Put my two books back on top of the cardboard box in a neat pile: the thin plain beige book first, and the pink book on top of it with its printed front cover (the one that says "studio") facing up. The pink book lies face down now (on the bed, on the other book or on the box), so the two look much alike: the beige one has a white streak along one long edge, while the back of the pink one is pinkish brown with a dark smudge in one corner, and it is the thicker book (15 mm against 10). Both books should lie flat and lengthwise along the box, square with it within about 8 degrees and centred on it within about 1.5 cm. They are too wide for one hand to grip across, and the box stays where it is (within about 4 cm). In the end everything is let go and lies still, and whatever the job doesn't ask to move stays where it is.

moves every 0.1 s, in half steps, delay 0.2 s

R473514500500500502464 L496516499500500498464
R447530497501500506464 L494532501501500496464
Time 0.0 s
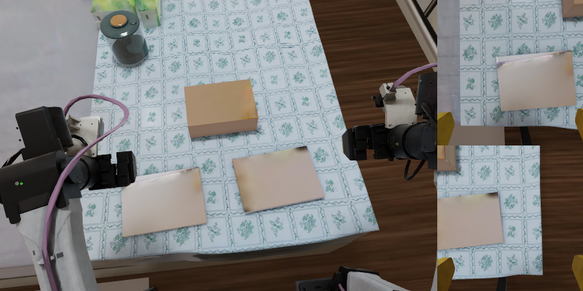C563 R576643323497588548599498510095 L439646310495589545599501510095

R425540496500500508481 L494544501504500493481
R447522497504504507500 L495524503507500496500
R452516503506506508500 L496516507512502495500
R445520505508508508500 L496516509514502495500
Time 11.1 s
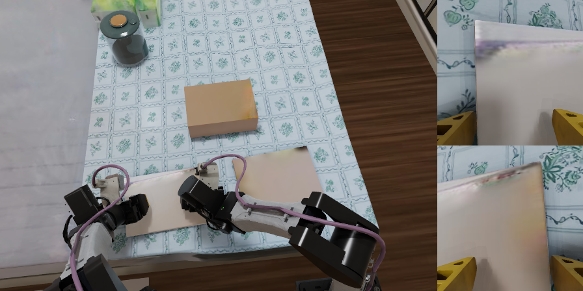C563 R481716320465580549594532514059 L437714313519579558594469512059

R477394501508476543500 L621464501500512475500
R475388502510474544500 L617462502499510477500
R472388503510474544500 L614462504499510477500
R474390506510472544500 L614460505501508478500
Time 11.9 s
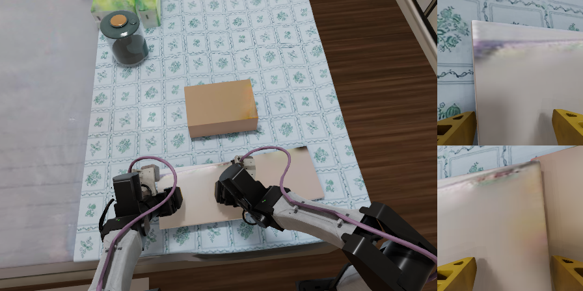C563 R506711322470582549595529509059 L462707316524578557594467506059

R472402505512470542500 L608440521509508480500
R467408502511468540500 L600430529514508479500
R457416498509466539500 L590424535518508478500
R442426494509466539500 L571426536520508478500
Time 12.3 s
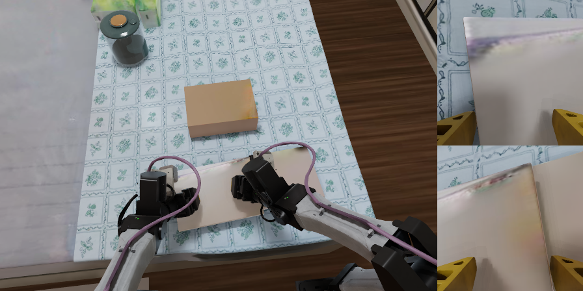C563 R517707324471581551595529508059 L473708314525581553594467507059

R438432491507466537500 L569428538522508479500
R439434489507468537500 L569428538522510479500
R443434490505468536500 L572424541524512479500
R445434490507470537500 L572422542524512479500
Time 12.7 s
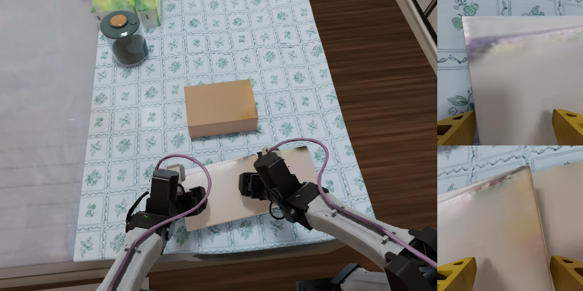C563 R521704325470581551595530510059 L478706314525582552594466509059

R443436490505470536500 L572422542524512479500
R439438489506470534500 L566426541524512479500
R439440489506470534500 L566426541524512479500
R439440489506470534500 L568426541524512477500
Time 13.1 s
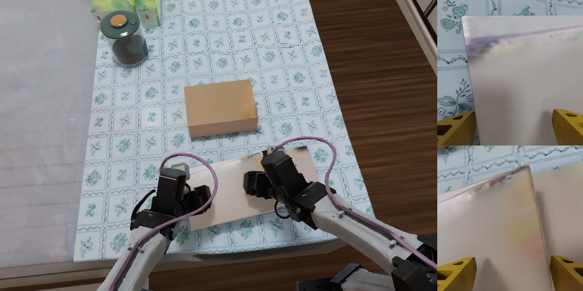C563 R524703325469580551595530510059 L481705314525582552594466509059

R439440489506470534500 L566426543524512477500
R435442488506470534500 L562426542524512477500
R431442489506470534500 L558428541526512480500
R429444489506470534500 L558428541526512480500
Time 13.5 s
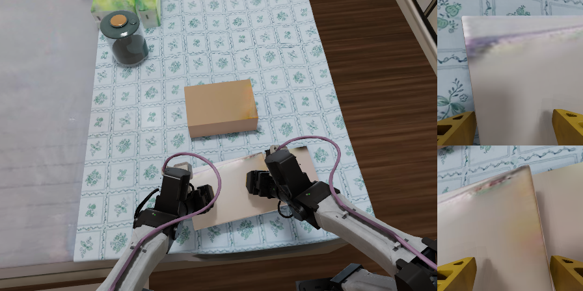C563 R526703325469580551595530510059 L482705314525582552594466509059

R429446487506470534500 L558428541526512480500
R429444489505470536500 L556428541526512478500
R429444489505470536500 L558428541526514478500
R429444489505470536500 L557428543526514478500
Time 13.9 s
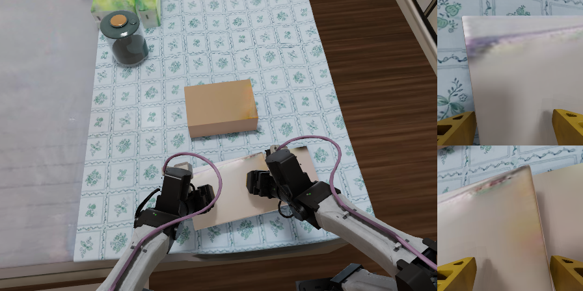C563 R526703325469580551595530510059 L482705314524582552594466509059

R429444489506472534500 L557428543526514478500
R429444489506472534500 L557428543526514478500
R429444489506472534500 L557426543526514478500
R429444489506472534500 L557426543526514478500
R426426515506472534500 L556408567526514478500
R424408541506470534500 L553390593526514480500
R423408539506470532500 L554392590526514478500
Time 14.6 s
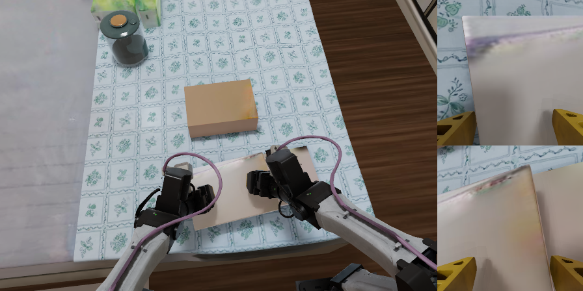C563 R526703325469580550595530510059 L482705314524582551594466510059

R419402552508470533500 L553390593528516478500
R418408550507468531500 L553400587524518479500
R419420538505468530500 L556412575519520480500
R419418546505468530500 L558408582522520479500
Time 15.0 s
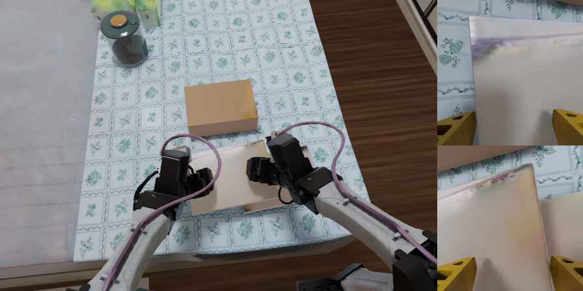C563 R525697333469580551595531510059 L482698325523581554594466511059

R420418550505468530500 L559408587520522478500
R420424540504468532500 L560416575520522478500
R418424548506468532500 L560416583520522478500
R417426552505466530500 L562418583520522478500
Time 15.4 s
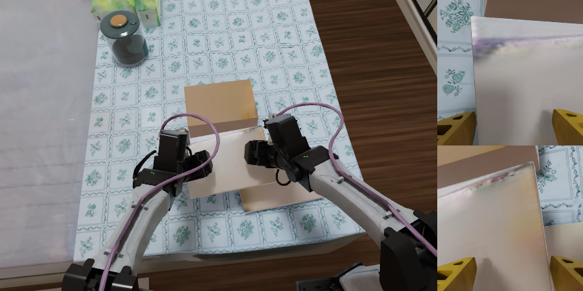C563 R524693343469580551595530509059 L480693335522581554594467512059

R417430543505468530500 L562424575517522480500
R415430551507468531500 L564426582520522478500
R413434551505468530500 L566428584517524480500
R413436542505466530500 L566434574518524478500
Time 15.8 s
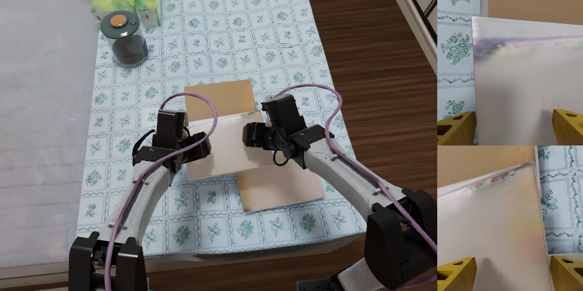C563 R524690353469580551595530509059 L480690345521581555594467512059

R412440548505466530500 L567436580520524478500
R411442550505466530500 L571440581518524478500
R412444540504468532500 L571440573517524480500
R410448546506468532500 L573442580519524480500
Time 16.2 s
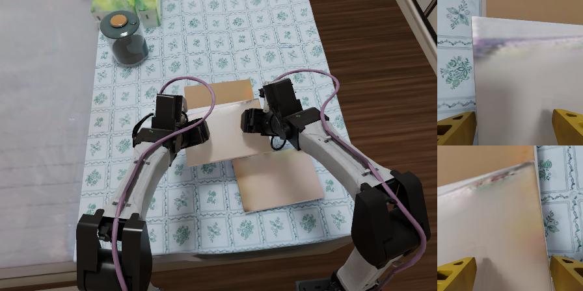C563 R523689363470581550595530510059 L479689356521581554594467512059

R406452547505466530500 L574446582517524480500
R406450541507466531500 L575446572518524478500
R406454541507466531500 L574452574518524478500
R406456532504466532500 L579454565516524477500
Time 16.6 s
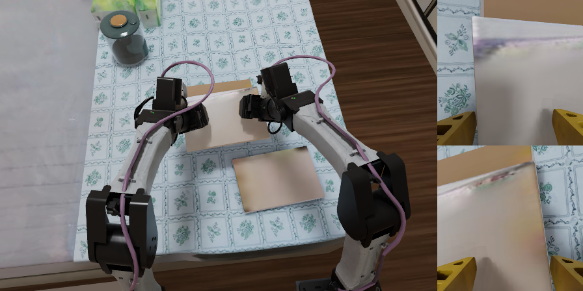C563 R522689375470581551595530509059 L478689367521581555594468511059

R404454538504466532500 L579452571517524480500
R406452520504466532500 L582450551517524480500
R405454508505466530500 L583452539515524479500
R404454503505466530500 L584452535515524479500
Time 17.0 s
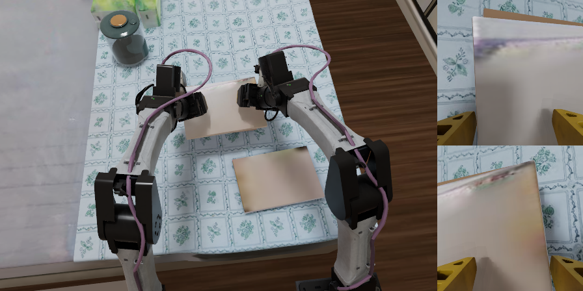C563 R521691384470581551595530509059 L477690377521581555594468511059

R403452507507466531500 L583452541517524480500
R403454507507466531500 L585452540518524478500
R405454501505466530500 L586452534515526479500
R404452497504466532500 L585450531515526479500
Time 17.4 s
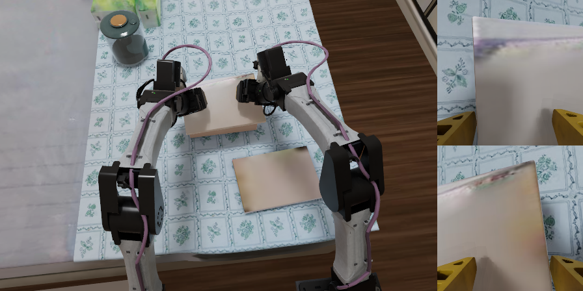C563 R521692388470581551595529509059 L477691381521581555594468512059

R404450497504466532500 L587450530517526480500
R404450495504466532500 L588450528518524478500
R404452495506466532500 L588450528516524477500
R403450491506466532500 L587450523516524477500
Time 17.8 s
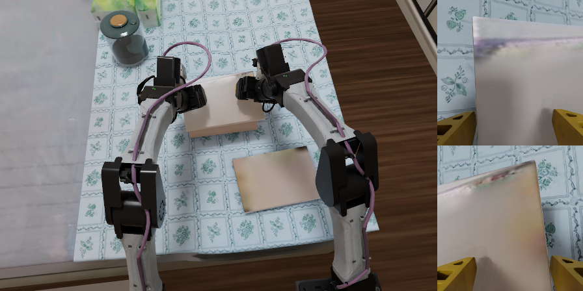C563 R520693391470581550595529509059 L476692384521581555594468511059

R404448487507466531500 L588448520516524477500
R402446486507466531500 L587446513515524479500
R405444485507466531500 L587446513517524480500
R405446485507466531500 L587446513517524480500
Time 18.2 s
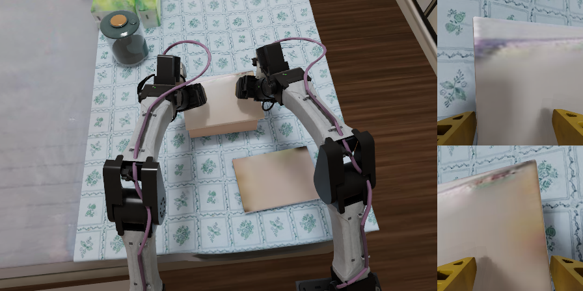C563 R520693392470581550595529509059 L476693385521581555594468511059

R405446485506466532500 L587448513517524480500
R405446485506466532500 L587448513517524480500
R405446485506466532500 L587448513517524480500
R403460482506468532500 L587462515515526479500
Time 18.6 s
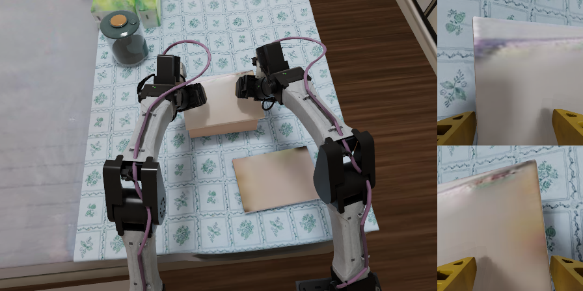C563 R520693392470581550595529509059 L476693385521581555594468511059

R401470482507470531500 L584474517514528479500
R401480482505472530500 L584482517514528479500
R401476482504472532500 L584478517514528479500
R401472486506472532500 L582474518515526479500
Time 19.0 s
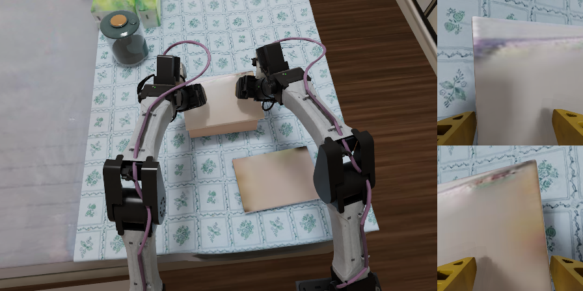C563 R520694392470582549595529509059 L476694385522581554594468511059

R400472488507474531500 L582470518515526479500
R399476485507474531500 L582474520515526481500
R399480485505474530500 L582480520515526481500
R399478485505474530500 L582482520515524481500
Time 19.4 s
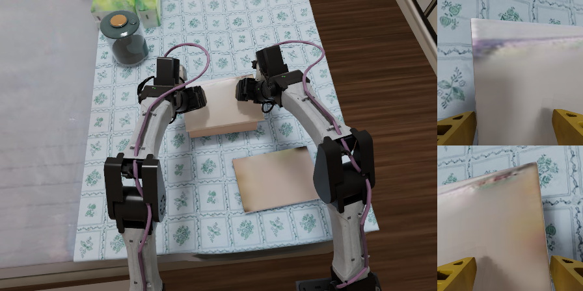C563 R520697392470582549595530509059 L476696385523582553594467509059

R399482483505474530500 L580486520513524481500
R399486483505474530500 L580490518513524481500
R400486481503474528500 L580490518511524480500
R400484478502472527500 L581490516511524480500
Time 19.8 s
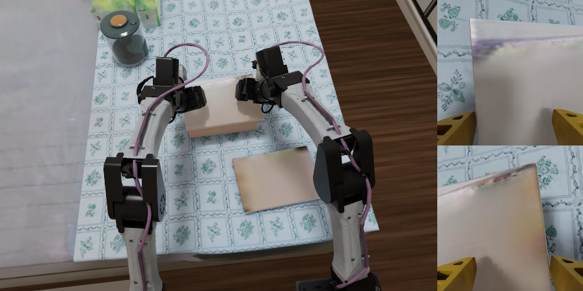C563 R520697392470581550595530508059 L476696385524581553594467508059

R400484478502472527500 L581490516511524482500
R400484478502472527500 L581490516511522482500
R400484478502472527500 L581490516511522482500
R400484478502472527500 L581490516511522482500
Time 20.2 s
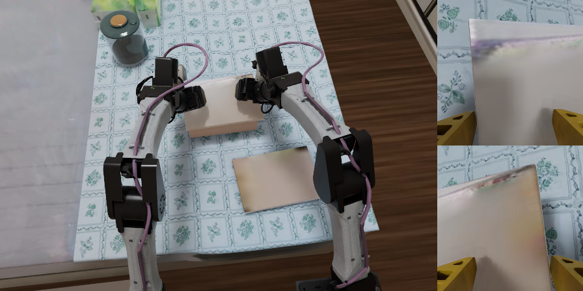C563 R520697393470581551595531508059 L476696386525581553594467507059

R400484478502472527500 L581490516511522482500
R401484476502472527500 L581490516511522482500
R417490479501476523500 L566496516510518486500
R430498483500480518500 L551500517507514489500
R448500487499484514500 L535502517506510493500
R463502491497490512500 L518504519505506497500
R481500493498492508500 L500500518506502499500
R499498498497496505500 L483496518505498503500
R512482495497496503500 L470480511505496505500
R525468492 L464464505505496505500
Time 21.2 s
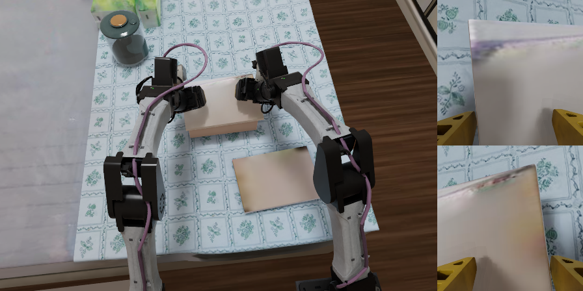C563 R520697393470581551595531508059 L476697386526581553594466506059

R535444474 L468440486505496505500
R541418461 L481418469503496505500
R549408444503494505500 L511412445505498503500
R547406433505492505500 L532412430507496504500
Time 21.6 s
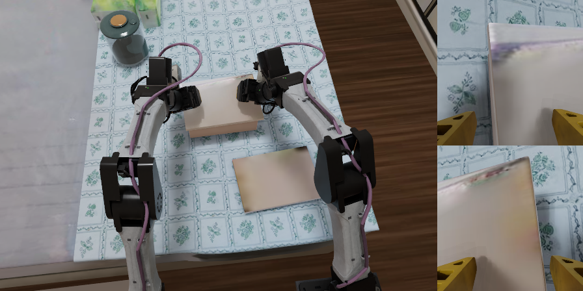C563 R522697391470582548595530507059 L472696385524582552594467508059

R541426436505492505500 L537430433507496504500
R540452438503490505500 L547454442507494504500
R542476436503490505500 L546474446508492502500
R545486435503490505500 L546486439506488501500
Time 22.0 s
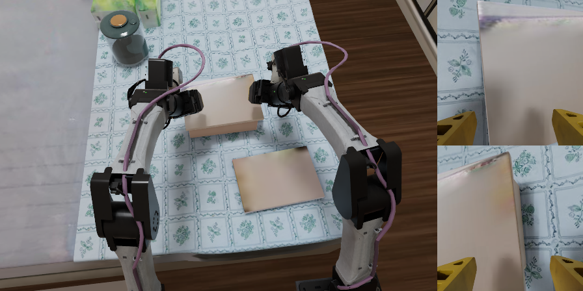C563 R531687381470582549595530507059 L477687373525582552594467506059

R546482439507490506500 L547484444510488502504
R542476447513488507500 L547476450514486501500
R540476448515488508500 L547476452516486502500
R524472469513488507500 L529472476516486502500
